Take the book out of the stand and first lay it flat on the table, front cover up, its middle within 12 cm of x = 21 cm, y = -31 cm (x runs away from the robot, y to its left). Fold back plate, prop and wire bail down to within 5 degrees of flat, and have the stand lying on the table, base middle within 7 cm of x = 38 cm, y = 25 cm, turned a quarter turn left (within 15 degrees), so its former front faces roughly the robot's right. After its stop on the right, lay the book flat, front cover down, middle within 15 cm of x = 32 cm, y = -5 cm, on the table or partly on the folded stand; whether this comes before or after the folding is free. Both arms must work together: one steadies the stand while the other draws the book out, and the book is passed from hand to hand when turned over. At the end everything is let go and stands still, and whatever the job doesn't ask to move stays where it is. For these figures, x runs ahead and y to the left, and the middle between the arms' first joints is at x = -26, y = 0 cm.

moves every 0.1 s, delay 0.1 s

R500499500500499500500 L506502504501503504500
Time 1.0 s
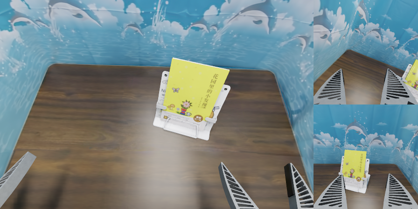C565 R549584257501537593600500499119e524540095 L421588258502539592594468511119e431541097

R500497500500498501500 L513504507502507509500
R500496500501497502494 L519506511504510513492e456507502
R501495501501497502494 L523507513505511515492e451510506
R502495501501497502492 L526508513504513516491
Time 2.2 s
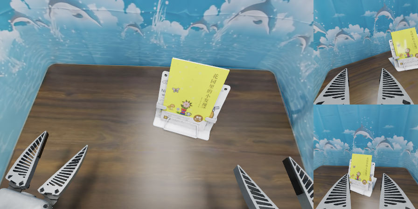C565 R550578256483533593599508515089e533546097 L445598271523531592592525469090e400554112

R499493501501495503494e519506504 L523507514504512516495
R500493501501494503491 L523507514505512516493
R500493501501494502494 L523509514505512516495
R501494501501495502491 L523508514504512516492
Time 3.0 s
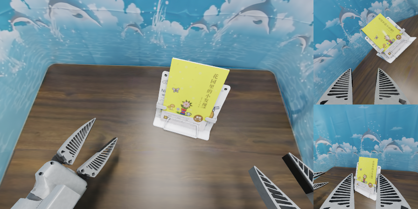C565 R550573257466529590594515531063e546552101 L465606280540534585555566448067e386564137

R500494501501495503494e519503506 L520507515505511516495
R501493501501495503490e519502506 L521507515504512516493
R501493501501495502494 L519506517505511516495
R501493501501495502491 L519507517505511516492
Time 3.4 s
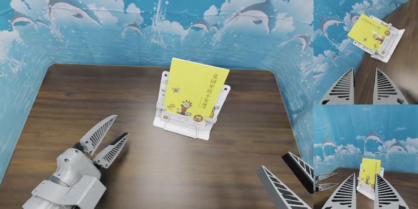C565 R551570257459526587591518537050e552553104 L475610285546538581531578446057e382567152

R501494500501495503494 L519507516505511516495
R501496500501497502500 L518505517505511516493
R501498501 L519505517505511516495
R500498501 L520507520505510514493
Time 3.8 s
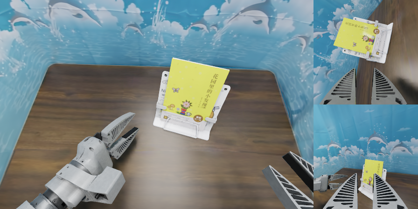C565 R551569257455525586589520541044e555555106 L482613289549543576507585447047e382569164

R500498501 L519508521504508511496
R500498501 L515506519504506508500
L512504516503504505500
L509506513501502502500
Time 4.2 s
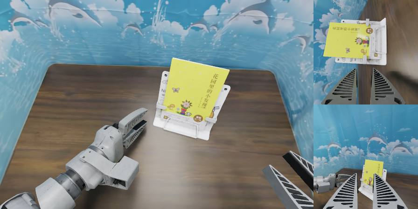C565 R551569257454524586589520542044e556555106 L490618296551547573489587452041e384571177

L507505510
L506504508501501501500
L506502506
L505501506
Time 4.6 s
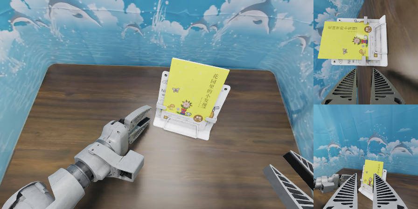C565 R551569257454524586589520542044e556555106 L492620299551547572488587452041e386572180

L505501505
L504501505
L504501505
L505501504501501501500
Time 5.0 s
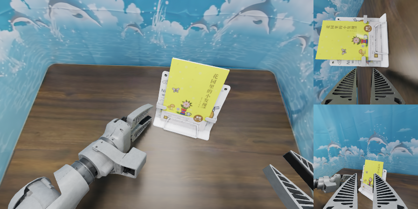C565 R551569257454524586589520542044e556555106 L493622300551547572487587452041e388572182

L504500502
L502499501
hold
L502499501
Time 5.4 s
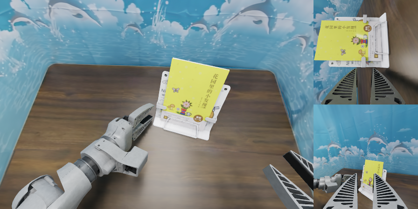C565 R551569257454524586589520542044e556555106 L494622301551547572487587453041e389572183

L502499501
L501499500
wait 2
L507502506500501500500
L513504513500502500500
L513505517
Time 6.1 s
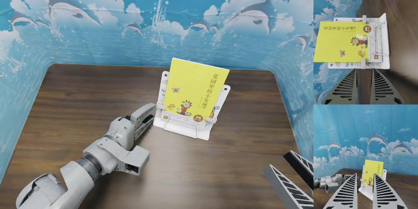C565 R551569257454524586589520542044e556555106 L496623302551547572485587453041e390573184

L512506517
L509506514
L507503511
L504501506500500500460
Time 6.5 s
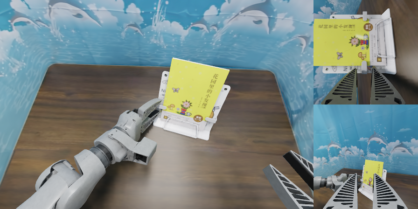C565 R551569257454524586589520542044e556555106 L500626308552547571485587453041e394574189

L502500502500500500460
L500501500500500500480
L500500500500500500486
L500500500500500500486
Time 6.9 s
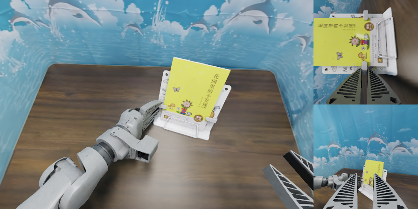C565 R551569257454524586589520542044e557556107 L501626309552547572485587454015e394574190

L500501500500500500486
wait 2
R492500504499497501500 L496492495
R485499509499494503500 L493484491
R478500514499492504500 L484486484500501500490
R472500517499491505500 L476493478
R480499512499493504500 L483501480
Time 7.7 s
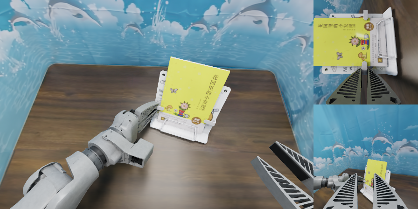C565 R544568261446523581584524549044e562558112 L496622305552547571484587454015e390572187

R481499512499493503500 L486501477500502499490
R474501515499491505500 L480497475
R480500512499493504500 L485499479
R481499512499493503500 L486500477499502499490
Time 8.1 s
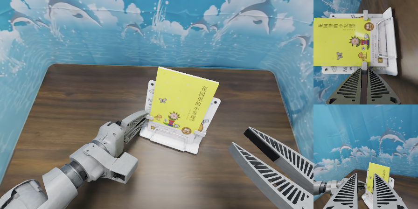C565 R536568267437520575577530557044e569563122 L488622296553547570483587454015e382568179

R474500514499491505500 L481497475
R481499512499493504500 L485499480
R483501513499493504500 L487501476499502499490
R476504515499489505500 L481497474
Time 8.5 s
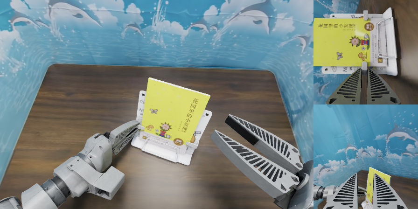C565 R527568273428516567568536565044e575567134 L481622288555547569483587454015e374562171

R483503512499492504500 L486499478
R487504513500492504500 L488502475499502499490
R484510512499489506500 L483497475
R491508513500492504500 L486499478500502500490
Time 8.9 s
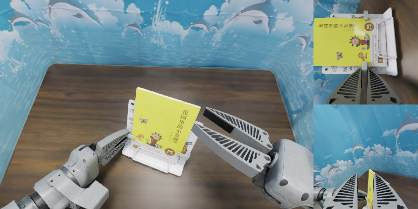C565 R519571277417510555554542573044e578569146 L472621280555547569482587455015e368555165

R494508512500493503500 L492507480
R492511510499492504500 L492509485
R495510511499493503500 L491510487
R497507508500496502500 L494507490499501499490
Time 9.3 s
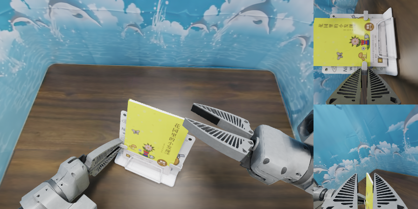C565 R516575281412506547544546577044e579571157 L469624274556547568481587455015e364550162

R496507507500496502500 L498503495
R495508505500495502500 L499501498
R497506506500496502500
R497505504500497501500
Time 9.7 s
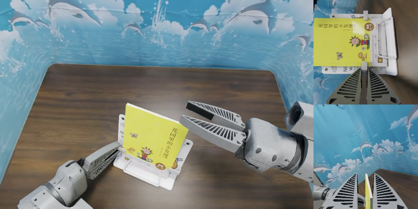C565 R515577283409503541538547580044e579571164 L468625272557547567481587455015e364548161

R497506503500497501500e506495510
R496506503500497501500e508494510
R498505504500497501500
R498504503500497501500
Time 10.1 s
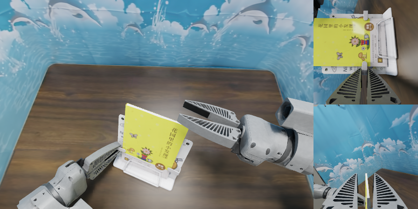C565 R513579284407501537533548581044e580570169 L468625272557547567481587455015e363548161

R498502502
R498502500
R498503499
R498503498
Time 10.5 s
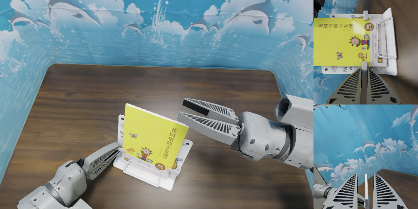C565 R514579285407500536532548582044e580570171 L468625272557547567481587455015e363548161

R498503498
R498503498
R498503498
R499502499
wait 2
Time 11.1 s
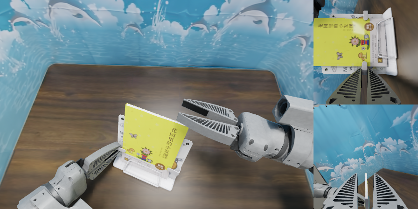C565 R513580285407500536532548582044e580571171 L468625272557547567481587455015e363548161

hold
R498507496
R496514492501501500500
R494520489
R494523488501502500500
R494522490500502500496e502499486
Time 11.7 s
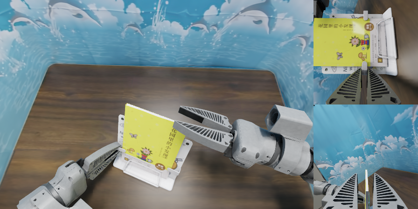C565 R511585282407500536532547582044e579572168 L468625272557547567481587455015e363548161

R495521491e504498490
R499516495
R499512496
R499507498500500500460
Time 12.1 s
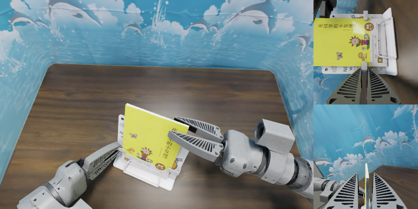C565 R509592279407500537533547582040e578572164 L468625272557547567481587455015e363548161

R500504499500500500460
R501501500500500500481
R501500501500500500494
R501500501500500500494
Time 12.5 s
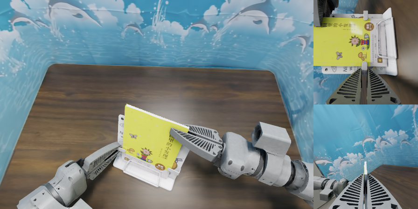C565 R509593278407500537533547582005e578572164 L468625272557547567481587455015e363548161

R501501501500501500495
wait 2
R501494504
R502488507
R505476512e515490509
R507467516e518487513
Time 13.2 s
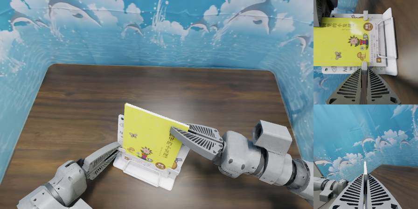C565 R509591280407500538533547581005e579571164 L468625272557547567481587455015e363548161

R507465517
R506464518
R506462518
R506462518
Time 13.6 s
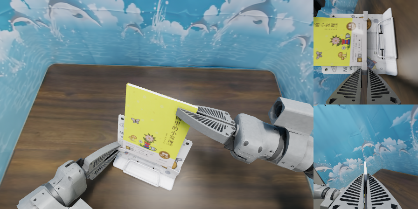C565 R512579286407500538534547581005e584567169 L468625272557547567481587455015e363548161

R504475511
R502488504
R501495501
R501495501
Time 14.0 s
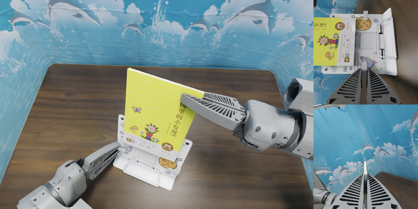C565 R513572289407501538534547582005e586566173 L468625272557547567481587455015e363548161

R501495501
R501495501
R500496501
R500498500
hold
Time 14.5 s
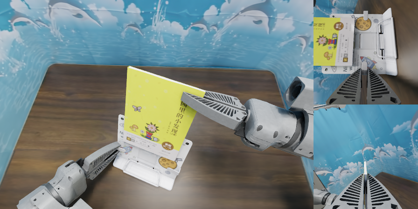C565 R513571290407500538534547582005e586565173 L468625272557547567481587455015e363548161

hold
hold
R499499494498504501495
R499498487496509502495
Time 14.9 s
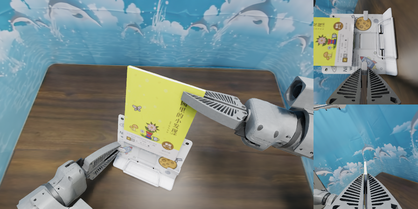C565 R514570290408500539535547581005e586565170 L468625272557547567481587455015e363548161

R497504476493512504495
R495507469491514505495
R495507467490516506495
R496506467490516506495
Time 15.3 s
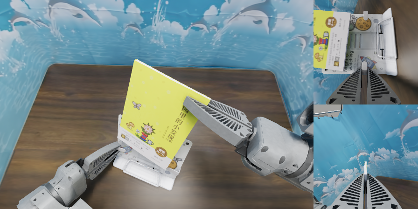C565 R514567282419499559548556568005e583565147 L468625272557547567481587455015e363548161

R502505470490516507495
R508504473490516508495
R517505478490515508495
R524505481491515509495
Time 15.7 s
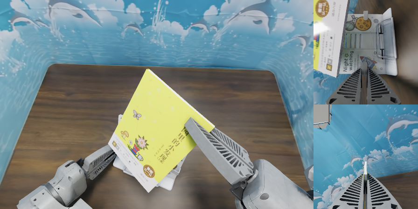C565 R517568272434500575555568548005e572562124 L468625272557547567481587455015e363548161

R530507485491514510495
R535508488490514510495
R524507493493509506495
R524506493494508506495
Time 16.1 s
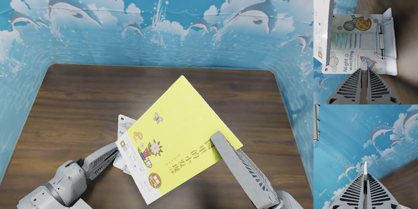C565 R527569268447501585553579532005e564557111 L468625272557547567481587455015e363548161

R532506493493510508495
R526507493494509506495e483492485
R526507493494509506495e483492486
R532506492493510509495
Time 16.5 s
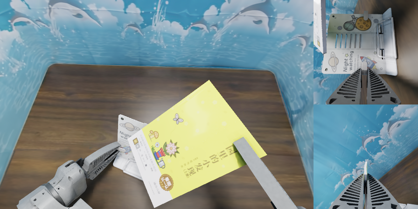C565 R538571265458503591548585520005e559553105 L468625272557547567481587455015e363548161

R526507493494508507495
R526508493493508506495
R532507492492510508495
R524506493494508506495
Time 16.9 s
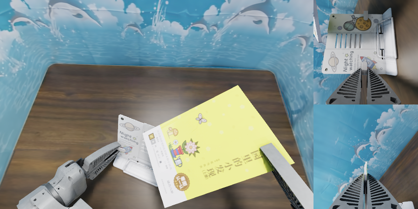C565 R551573262471508595538592504005e554549101 L468625272557547567481587455015e363548161

R525507493494508506495
R533506492493511508495
R527506493494509506495
R526507493494508507495
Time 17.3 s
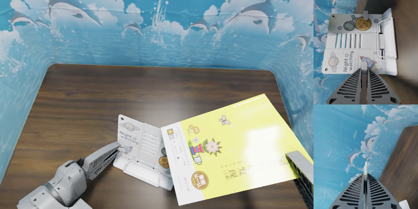C565 R562575259482513597529595492005e551546098 L468625272557547567481587455015e363548161

R532508492493510508495
R527507493494508506495
R525511494494508506495
R530516494493510507495
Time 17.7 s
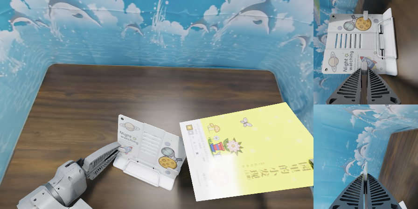C565 R571577257490519598518597483005e550544096 L468625272557547567481587455015e363548161

R527515494495509506495
R523520495496507505495
R523529495495507505495
R519527497496506504495
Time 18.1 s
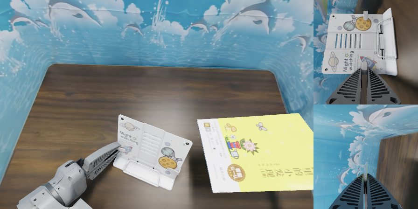C565 R582586254500527596507596473005e548544096 L468625272557547567481587455015e363548161

R513528499497504503495
R510533500498503503495
R508530500499502502495
R507530501499502501495
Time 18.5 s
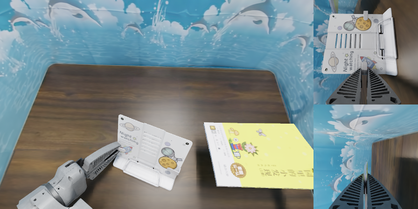C565 R586596253503530595502595470005e548547098 L468625272557547567481587455015e363548161

R505535501
R504531501
R503531502500501501495e495515511
R501534502e495517513
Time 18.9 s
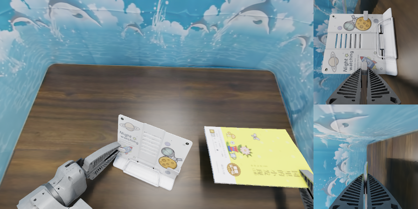C565 R589610253505531595500595469005e548553102 L468625272557547567481587455015e363548161

R502531502
R501531501499501501495
R499535501
R499530501
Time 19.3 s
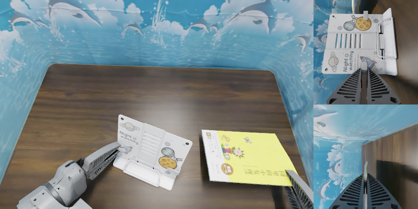C565 R590624253506532595498595469005e547558107 L468625272557547567481587455015e363548161

R500528501
R498529501
R497525501
R497518502
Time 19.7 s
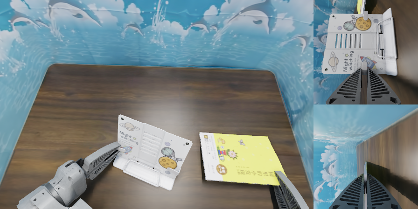C565 R591633253506532595498595469005e547562110 L468625272557547567481587455015e363548161

R497510501500499500514
R497505499500499500513
R497502499500499500510
R497502498
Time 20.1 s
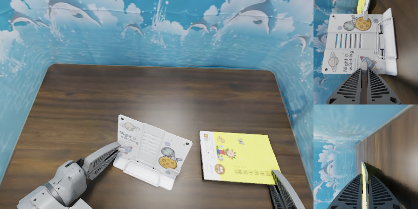C565 R591636254506531595498595469016e547563112 L468625272557547567481587455015e363548161

R497502491498499500500
R497503483495500500500
R498503472492500500500
R499503465491500500500
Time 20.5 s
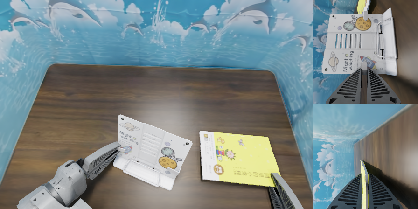C565 R589636250505535594498594465016e547561109 L468625272557547567481587455015e363548161

R499504475494500500500
R498493482495500500500
R498481483495500500500
R498472488
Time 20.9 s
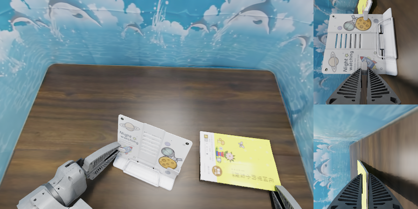C565 R589634242505542590498591458016e546554103 L468625272557547567481587455015e363548161

R499470493e494484488
R499483496e494492494
R498497496
R499502497
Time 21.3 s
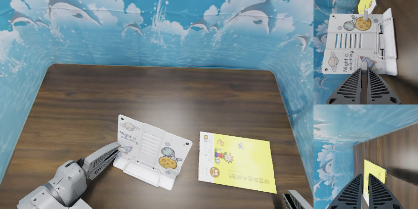C565 R589624240505544590498590456016e545549099 L468625272557547567481587455015e363548161

R499502497
R499502497
R499502498
R499502499
hold
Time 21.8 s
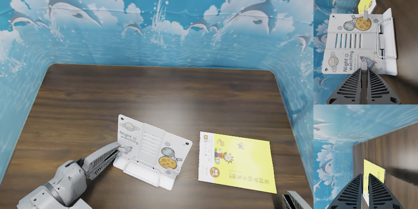C565 R589624239505544590498590456016e545548099 L468625272557547567481587455015e363548161

hold
R489500504499495500500
R478500508499491500500
R471499512499488499500
R467498515498486499500
R476498513499490499500
